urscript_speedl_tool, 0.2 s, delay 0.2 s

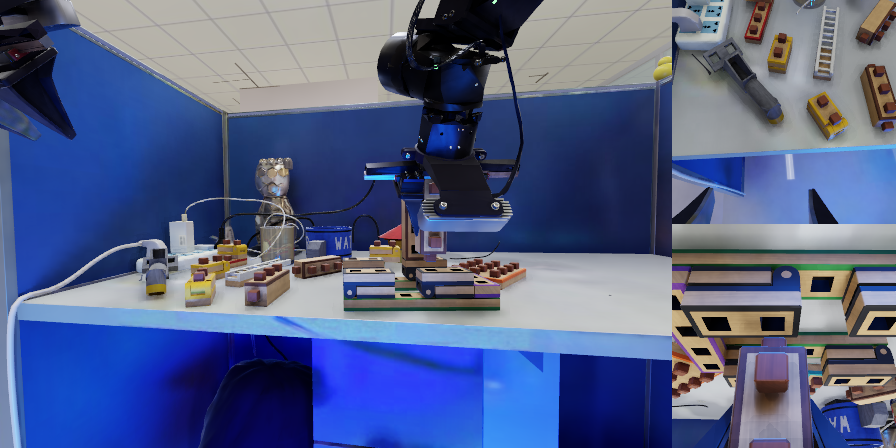R 119 19 392, 1 85 53, -100 0 2, 31. L -296 -88 319, 17 64 75, 97 0 -23, 45. Camera 124, 0 4 100, 100 1 0

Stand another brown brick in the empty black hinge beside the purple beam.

speedl(in_tool([0.000, 0.001, 0.000, -0.02, 0.02, 0.01]), a=5) # right
rq_move(204) # right
speedl(in_tool([0.000, 0.000, 0.000, 0.00, 0.00, 0.00]), a=5) # left
rq_move(122) # left
